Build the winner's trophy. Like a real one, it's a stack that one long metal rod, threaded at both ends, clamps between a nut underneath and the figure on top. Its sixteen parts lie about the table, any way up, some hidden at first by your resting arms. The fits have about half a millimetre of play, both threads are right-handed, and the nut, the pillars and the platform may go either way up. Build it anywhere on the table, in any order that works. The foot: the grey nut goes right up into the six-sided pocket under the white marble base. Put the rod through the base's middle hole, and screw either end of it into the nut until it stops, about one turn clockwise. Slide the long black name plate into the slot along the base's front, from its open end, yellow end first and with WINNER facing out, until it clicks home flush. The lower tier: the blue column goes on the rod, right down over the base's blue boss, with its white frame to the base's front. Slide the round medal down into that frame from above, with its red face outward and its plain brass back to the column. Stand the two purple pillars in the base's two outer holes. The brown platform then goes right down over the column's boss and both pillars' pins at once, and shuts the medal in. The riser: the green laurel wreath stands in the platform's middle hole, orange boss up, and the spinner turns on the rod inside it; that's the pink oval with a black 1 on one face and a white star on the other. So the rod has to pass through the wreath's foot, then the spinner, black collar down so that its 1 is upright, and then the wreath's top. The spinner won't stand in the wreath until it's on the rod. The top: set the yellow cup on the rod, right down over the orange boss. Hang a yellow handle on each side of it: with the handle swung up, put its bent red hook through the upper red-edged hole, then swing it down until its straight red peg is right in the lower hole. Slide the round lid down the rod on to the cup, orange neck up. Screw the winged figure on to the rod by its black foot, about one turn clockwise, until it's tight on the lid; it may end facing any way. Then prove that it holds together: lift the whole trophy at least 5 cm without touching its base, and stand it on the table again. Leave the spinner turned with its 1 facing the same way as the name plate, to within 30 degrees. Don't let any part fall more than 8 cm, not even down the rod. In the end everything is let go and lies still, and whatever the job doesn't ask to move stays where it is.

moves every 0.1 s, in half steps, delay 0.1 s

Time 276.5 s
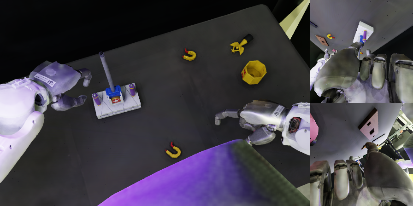C568 R554687302437573472535494406064e628585277 L455663327518597517511480597023e413596224

R542500460506508501500e524490471
R533498462505506502500e521494472
R526498463505506504500e518498475
R518496466504506506500e514500478
R511496470502506505500e513502482
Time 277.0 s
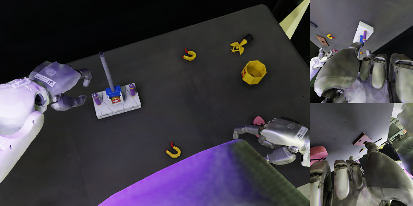C568 R563687292434572479529499404064e633584270 L455663327518597517511480597023e413596224

R504496476502504505500e509502484
R503496484e507502490
R502498490e505500494
Re502502496
hold
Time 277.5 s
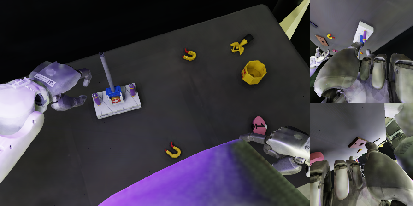C568 R564686288432571481527501404064e636585266 L455663327518597517511480597023e413596224

hold
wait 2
R495506498
R490514498
R490516498e546566389
R496512498
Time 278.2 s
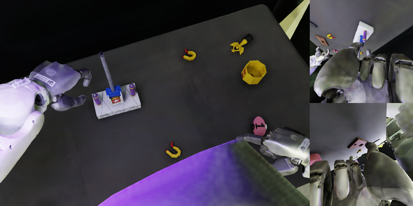C568 R562688287432571480528500404064e639590259 L455663327518597517511480597023e413596224

R493508501
R493510501
R491510500
R494508499
R496508500
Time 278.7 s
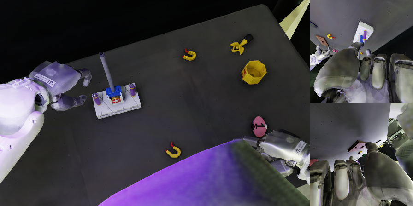C568 R560691287432571481527501404064e642599247 L455663327518597517511480597023e413596224

R496508500
R495506498
R495504498
R496504498
R496506500
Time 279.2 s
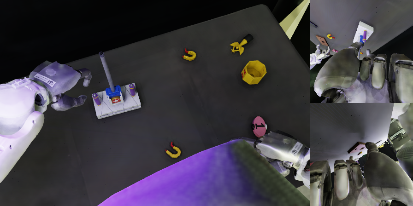C568 R559692286432571481527501404064e642602245 L455663327518597517511480597023e413596224

R496506500
R496506498
R496506498
R496504498e499502508
R496504498e498500510
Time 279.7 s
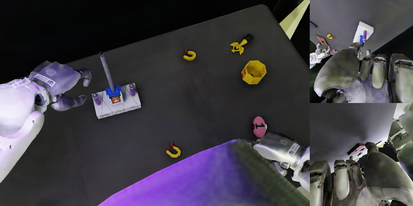C568 R557693286432571481527500404064e642604244 L455663327518597517511480597023e413596224

R496504500
R496504500
R497504501
R500502500500502500460
R500500500500500500460
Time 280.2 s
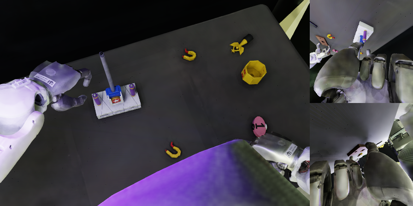C568 R557694286432571482527501404047e642605244 L455663327518597517511480597023e413596224

R500500500500500500460
R500500500500500500460
R500500500500500500460
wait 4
L470496484496494500500e489494480
L417484451491486500500e469484442
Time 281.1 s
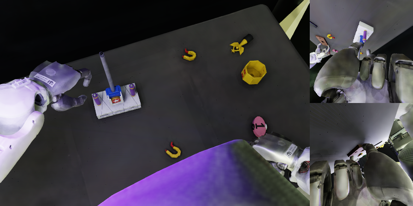C568 R557694286432571482527501404046e642605244 L453663325517597516510482598023e412596222

L407480444492486499500e467482432
L452490471496492498500e485492465
L492498494
L500500500
hold
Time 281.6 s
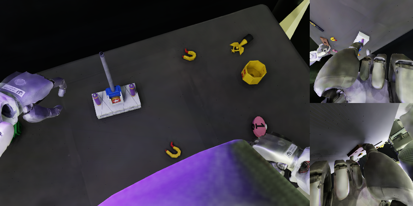C568 R557694286432571482527501404046e640600249 L441661318517598514503485599023e408594214

hold
R504476500
R506454501
R518446504
R530448507
R515472500
R507492503e487482518
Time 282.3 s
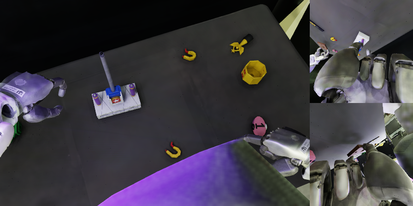C568 R561683287432571482527501404046e634582270 L441661318517598514503485599023e408594214

Re506502492
hold
hold
hold
R499498511e499498502
R495492540502502496490e491490511
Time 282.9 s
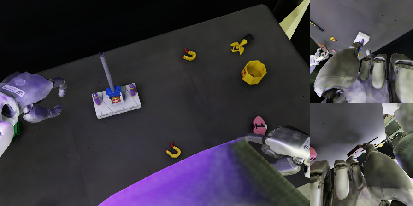C568 R561682288432571482527501404046e631578273 L441661318517598514503485599023e408594214

R490480581506504492490e478476523
R478464615509506491490e467464533
R463444639509506491490e456454539
R443420650508506493490e446444541
R421396649508508497490e436436539
